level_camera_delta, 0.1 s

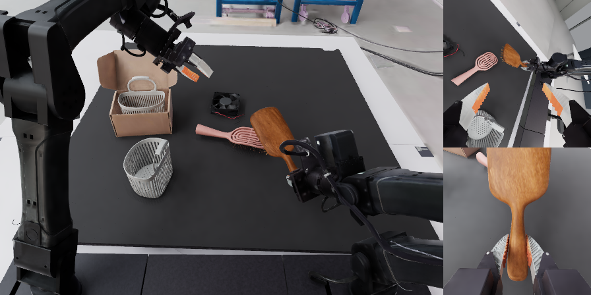R 193 548 462, -22 70 68, 91 -11 41, 28. L -46 338 577, 79 60 -9, 35 -58 -74, 90. Camera 627, 1 70 71, 100 -2 0

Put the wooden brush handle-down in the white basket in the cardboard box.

R469464531530479503472 L500500500500500500500
